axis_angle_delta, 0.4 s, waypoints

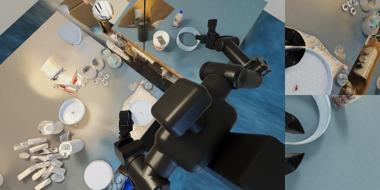R 201 -708 60, 43 -48 -77, -74 -67 0, 40. L 252 101 121, 41 -49 -77, -77 -64 0, 4. Camera 119 109 1140, 13 -16 -98, -78 -63 0

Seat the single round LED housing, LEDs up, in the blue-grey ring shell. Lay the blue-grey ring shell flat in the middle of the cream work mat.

right position: 0.1 -0.1 -0.7; gripper: 4.2
left position: 0.0 0.0 0.0; rotation: 0.43 -0.61 -0.67 0.1; gripper: 0.0
